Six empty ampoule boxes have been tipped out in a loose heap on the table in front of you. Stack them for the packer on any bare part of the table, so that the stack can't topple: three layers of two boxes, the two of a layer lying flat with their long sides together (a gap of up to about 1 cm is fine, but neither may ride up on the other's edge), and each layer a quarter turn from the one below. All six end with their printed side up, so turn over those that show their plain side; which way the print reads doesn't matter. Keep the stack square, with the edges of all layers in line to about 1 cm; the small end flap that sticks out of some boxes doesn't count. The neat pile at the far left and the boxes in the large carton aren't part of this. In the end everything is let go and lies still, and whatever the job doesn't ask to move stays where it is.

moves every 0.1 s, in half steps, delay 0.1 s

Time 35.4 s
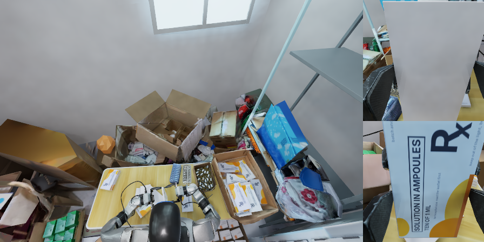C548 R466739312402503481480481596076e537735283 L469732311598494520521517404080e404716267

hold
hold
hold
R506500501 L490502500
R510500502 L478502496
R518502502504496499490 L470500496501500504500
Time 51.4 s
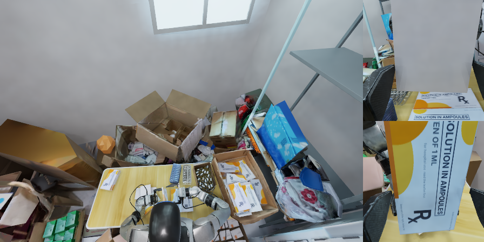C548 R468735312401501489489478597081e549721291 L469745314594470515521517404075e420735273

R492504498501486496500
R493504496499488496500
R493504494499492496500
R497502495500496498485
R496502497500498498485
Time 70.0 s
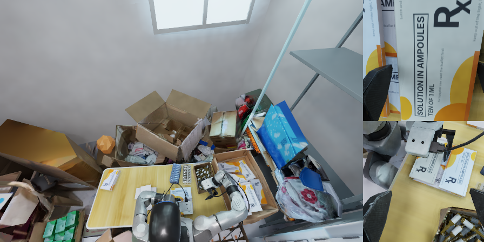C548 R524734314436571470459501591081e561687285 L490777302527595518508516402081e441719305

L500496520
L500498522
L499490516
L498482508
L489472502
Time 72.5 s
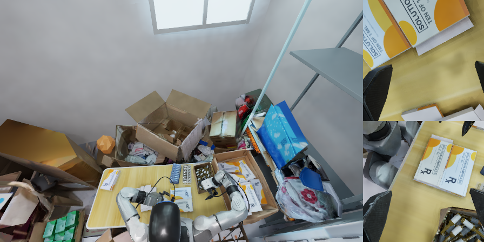C548 R524734314436571470459501591081e561687285 L465769308522597505453515413081e421694302

L464500505503522507500
L466500505503522507500
L466500505501520506500
L464500507501520506500
L462500507501520506500
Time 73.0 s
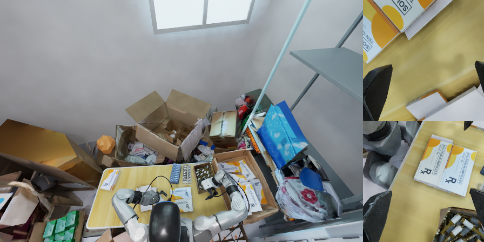C548 R524734314436571470459501591081e561687285 L458768309519598503439514422081e417690299

L462498507502522509500
L464500505502522509500
L464500505500522508500e482498480
L462500505501520506500e480502478
L463496509503520507500
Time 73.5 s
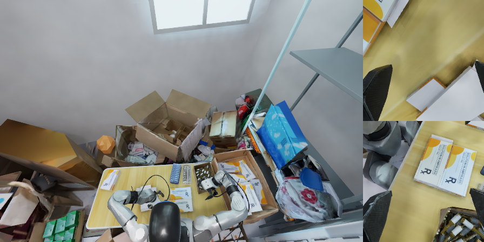C548 R524734314436571470459501591081e561687285 L451768310515599500427511433081e415688295

L465496509503522507500
L464498507501522506500
L462500507501520506500
L462500507501520506500
L460498506500520508500
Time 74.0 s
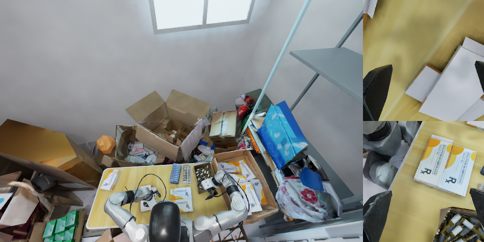C548 R524734314436571470459501591081e561687285 L445767311512599499416510447081e412687292

L460498506502520509500e487504483
L462498505502520509500e487506483
L474498507503514505500
L480496510501512504500
L476498507501510504500
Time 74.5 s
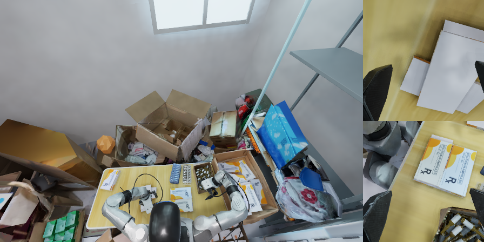C548 R524734314436571470459501591081e561687285 L439766311508600498409506459081e410687290

L474498507501512504500
L474498507501512504500
L474498505501510504500
L476498505501508504500
L479500504502506502500
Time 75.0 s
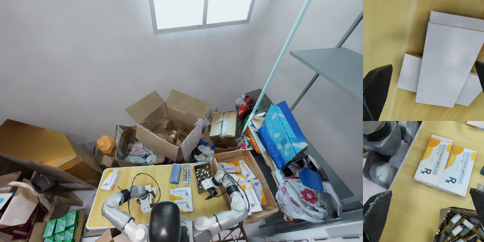C548 R524734314436571470459501591081e561687285 L435766312505600498405504468081e410687290

L480502506502506502500
L480502506502506502500
L483502505501506504500
L485500505501504504500
L485500505502504502500
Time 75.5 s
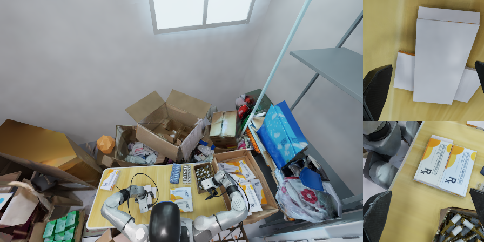C548 R524734314436571470459501591081e561687285 L432766313503600498404503474081e410686289

L485502505502504502500
L487502503
L487502503502502502500
L489504504500502502500
L487506503500504502500
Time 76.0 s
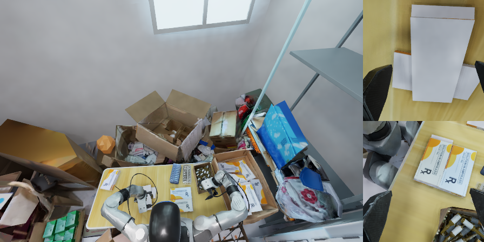C548 R524734314436571470459501591081e561687285 L431766313503600499403502478081e410687289

L487508503501504504500e496510499
L487510502
L489506506502504502500
L488504510
L491504506
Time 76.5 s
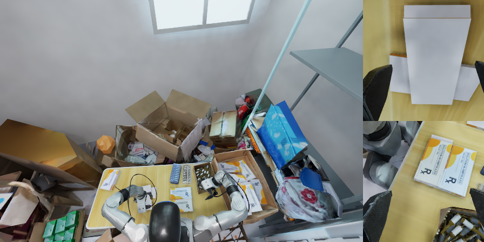C548 R524734314436571470459501591081e561687285 L429768313501600498402501482081e410688290

L495502505
L495500503
L495500503
L495500503
L495500503
L495500503
hold
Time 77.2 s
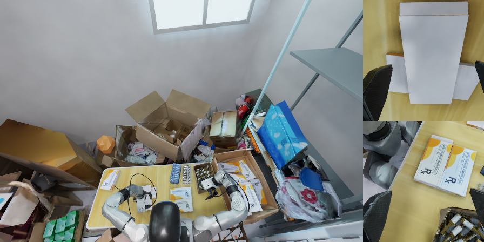C548 R524734314436571470459501591081e561687285 L429768314501600499402501482081e410688290

hold
hold
hold
R494500501501500504500 L502510498499500506500
R488502500501500506500 L504520499497500514500
R482502500500500508500 L506528501498500518500
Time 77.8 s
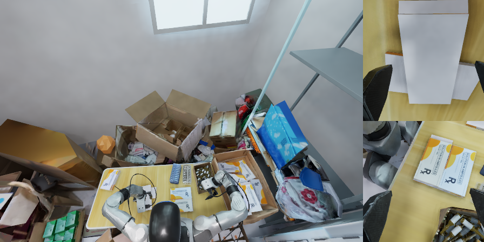C548 R523733314435570471459500591081e560687286 L428770314498600499402497482081e411689291

R480504498498500510500 L508530500496498518500
R480504498496502509500 L504528499498496510500
R480504498496502509500 L502528498
R480504498496502509500 L494518501
R480504498496502509500 L492510500
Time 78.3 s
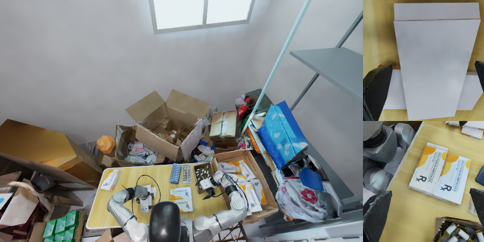C548 R519734314431566471460498591081e560688286 L429776313491600496402490481081e413693295

R480504498498502510500 L488502500
R478504496498500510500 L486502497
R478504496498500510500 L488504498501502496500
R478504496496500509500 L494508499502502492500
R480504498496502509500 L496510497502500488500
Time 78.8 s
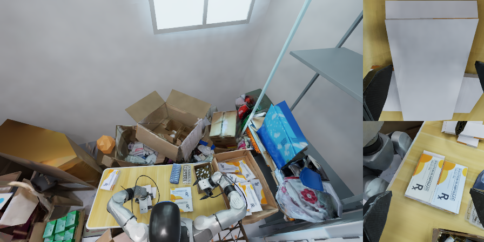C548 R515734314426561471461496592081e560689287 L428777313493600498402493481081e413693294

R480504498496502509500 L500510498502500488500
R480504496498502510500 L502508500502500490500
R478504496498502510500 L504506501502502492500
R478504496498500510500 L502504500501502496485
R478502498498500510500 L502502500500502498485
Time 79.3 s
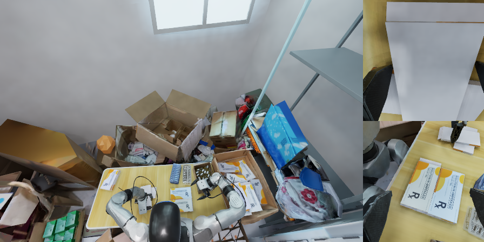C548 R511735314422556472462494592081e560691288 L428778313500600499402500481076e412694293

R480502498498500510500 L500490502500500500491
R480504498496502509500 L500478502500500500491
R480504496496502509500 L502468500500500500491
R480504496498502510500 L505468497
R478502496498500510500 L509468494
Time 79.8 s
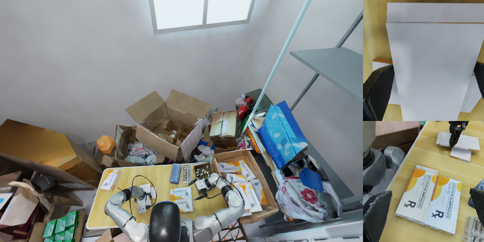C548 R507735314419551472464493593081e559693289 L427774314500600500402500481076e411691292

R478502496498500512500 L509468496
R478502496496500509500 L515468495494494489490
R480502498496502509500 L519468496488488479490e492496488
R480504498498502510500 L524470495485482472490
R480504496498502510500 L526470501486480471490
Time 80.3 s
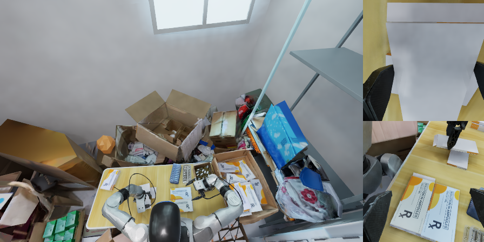C548 R503736314415545473465491593081e559695291 L429768313508600494403506475075e410689290

R480502496498500510500 L531470500486480471490
R480502496498500510500 L533472501486480471490
R478502496496500509500 L535472501486480471490
R480502498498502510500 L534472503486480471490
R480502498498502510500 L533474501486478469490
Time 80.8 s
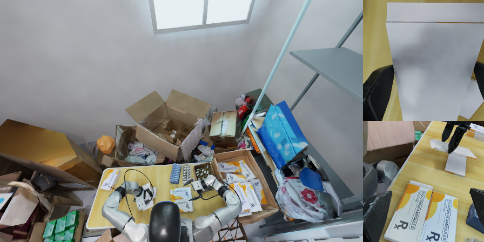C548 R499736314412540473467490594081e558697292 L435763312529595486411521460075e410690290

R480504498498502510500 L533474499484478468490
R480504498498500510500 L533474499484478468490
R480504498498500510500 L533472501486480471490
R482502498498502510500 L532472502486478471490
R482502498498502508500 L533472501486478471490
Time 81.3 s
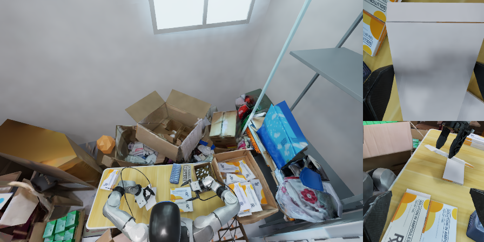C548 R495737314409533473468488594081e557700293 L441758312550585482424533444075e410691290

R482502498498502508500 L533472501486478469490
R480502498498502510500 L532470502486480469490
R480504498498502510500 L530470504486480471490
R480504498498500508500 L530470504486478471490
R482502500500500508500 L530472504486478471490e492516490
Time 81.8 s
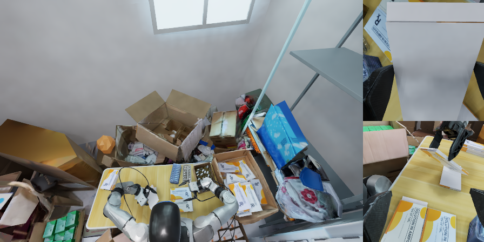C548 R491737314407527475471488595081e556703294 L447753311569570482442540429075e410693290

R482504498500500508500 L530472502486478471490e490518488
R482504498498500510500 L533466507488478469490
R482502498498500510500 L533464509488478469490
R482500500500502510500 L531468506486478469490
R480498500500502510500 L528470502486478469490
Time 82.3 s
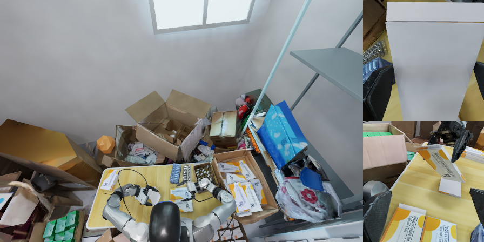C548 R487738314406521475472487595081e554706295 L453748311584553488462541417075e408696288

R480500500500502510500 L528468502486478469490
R480502498500500508500 L528468504486478469490
R482502498500502508500 L530468504484478468490
R482500498500500508500 L528470504486480471490e491514482
R486500497501500506500 L520478504490486480490e491512484
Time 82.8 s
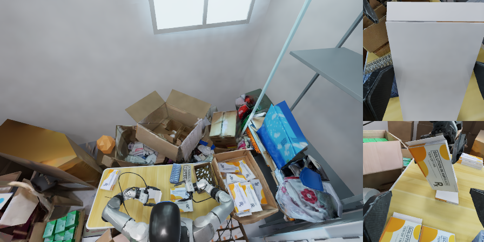C548 R483738314404515476474486596081e552709296 L459743310594533496483536408075e407698287

R486500497501500506500 L517476508494486480490
R488500498499500506500 L521474508494486480490
R486500497499500506500 L520476504492486480490
R488500498501500506500 L518478504492486480490
R488500498501500506500 L516480503491486482490
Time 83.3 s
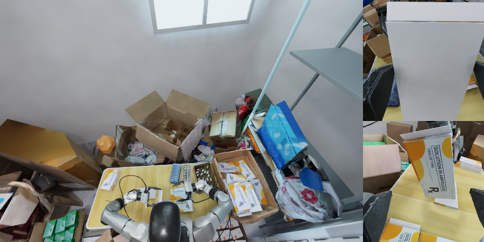C548 R481738314403512477475485596081e551711297 L462740311598522503496532405075e406700284

R488500498501500506500 L516480503491488482490
R488500498 L514482503493490484490
R491500496499500506500 L512484502493490484490
R491500496 L512484502493490484490
R491500496 L512484502495492487490
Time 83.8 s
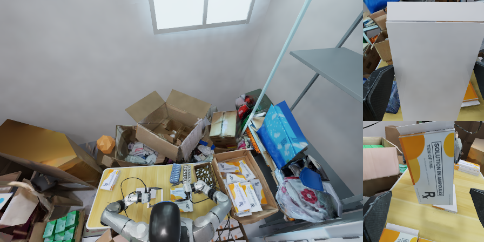C548 R479739314403509478476485596081e550713297 L464737311599512510506527404075e406701284

R492498498501500504500 L512484502495492487490
R493498496 L512486500494494489490
R493498496 L510488500494494489490
R493500494499498504500 L508490500496496491490
R493500494 L508490500496496491490
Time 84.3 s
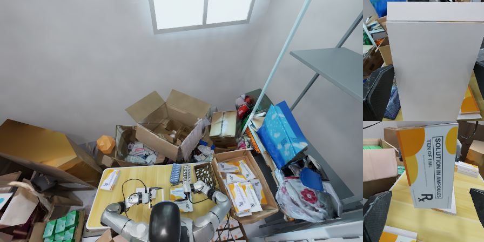C548 R478739314403507478477484596081e549714297 L466736311599507514512523404075e406702283

R493500496 L510486500496494489490
R493498496499500504500 L510486500496494489490e496508489
R493498496 L511486498496496489490
R493498496499500506500 L510488500496496491490
R491498496 L511486498498496491490
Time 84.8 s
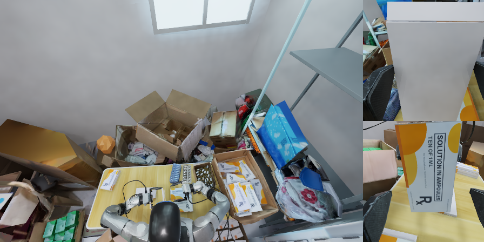C548 R477739314403506478478484596081e548715297 L468734311598502518517520404075e405703282

R493498496 L511488498496494491490
R495498497 L509490498496496491490
R495498497 L507494497497500495490
R496498497 L505496497
R496496497 L503496496
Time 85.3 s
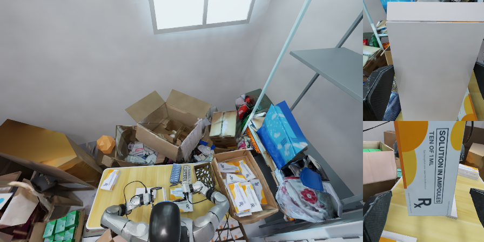C548 R476739314402505478478484596081e548716297 L469733312598499521521518404075e405703282

R496496497 L503496496
R497498495 L502494498
R497498495 L502496498
R498498498
hold
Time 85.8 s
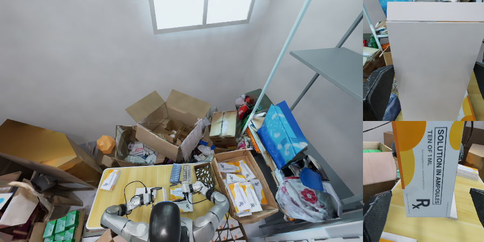C548 R476739314402504478478484596081e548716297 L469733311598498520520517404075e405703282

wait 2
R492502490503508505500
R483502484504514509500
R475502481506518511500
R473500484506520511500
R470500486503514507500
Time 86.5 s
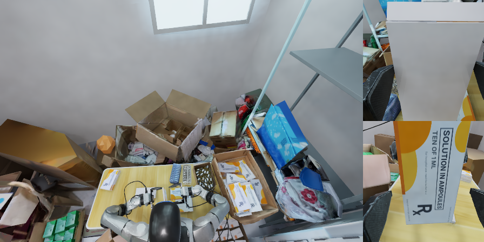C548 R472739312401499489489481598081e548718295 L469733311598498520520517404075e405703282

R469498490501506504500
R478500500
R487500505
R496500511
R497500516
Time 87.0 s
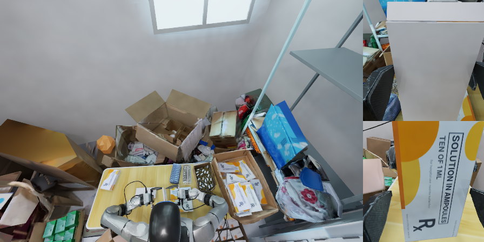C548 R468739311400496491492480598081e546720295 L469733311598498520520517404075e405703282

R496500511500496498500
R493500507501492496500
R491502502501488496500
R492502500501488496500
R494504499499490496500
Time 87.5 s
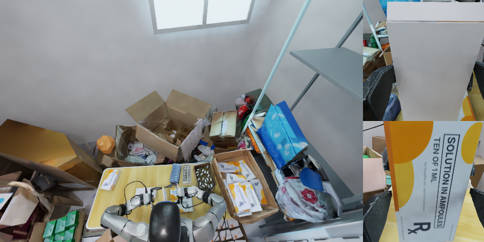C548 R466738312401497484485479597081e544720297 L469733311598498520520517404075e405703282

R496504497499492496500
R496504497498496498485
R498504498498498498485
R500504500498500498491
R500504500498500498491
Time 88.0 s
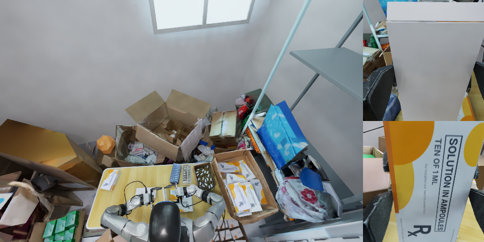C548 R466738312402498481482479596076e543720298 L469733311598498520520517404075e405703282

R500504500498500498491
R500504500 L500498500500500498514
R500504500 L500498500500500500507
L502498500500500500505
hold
hold
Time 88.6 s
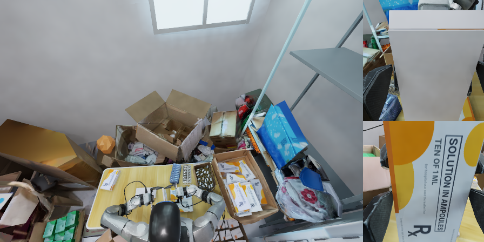C548 R466739311402499481482480596076e543720298 L469732311598497521521517404081e405703282

hold
R506498501 L488500498
R510500502 L478500496
R518500502502498498490 L468500498502498502500
R524504503505496497490 L466502497499498506500
